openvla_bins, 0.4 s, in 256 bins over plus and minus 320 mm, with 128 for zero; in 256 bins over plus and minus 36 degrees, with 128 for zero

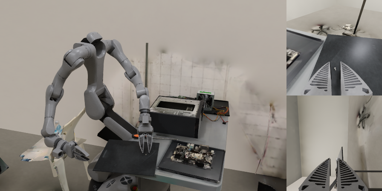R -330 362 1477, 81 20 -55, 0 94 35, 20. L 16 341 1551, 2 90 -44, -100 1 -3, 28. Camera 884, 0 -94 -34

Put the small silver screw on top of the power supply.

128 128 128 128 128 128 44 128 130 129 128 128 128 49
